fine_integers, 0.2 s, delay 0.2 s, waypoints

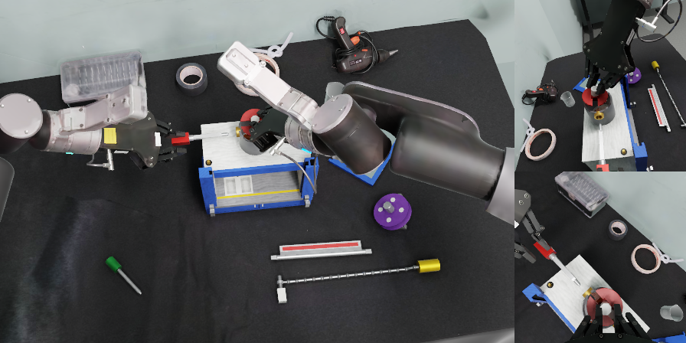R 567 -6 238, 56 35 -75, 66 -73 15, 12. L 572 120 201, 10 -83 -55, -98 2 -20, 16. Camera 88 58 1110, 41 -6 -91, -14 -99 0
56670,-640,23800,-26136,-10898,-10545,1227,57170,11983,20070,15694,-17824,10487,1563

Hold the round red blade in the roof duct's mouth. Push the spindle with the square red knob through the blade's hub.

56712,-680,23794,-26128,-10892,-10545,0,57346,11563,20372,15670,-17905,10500,0
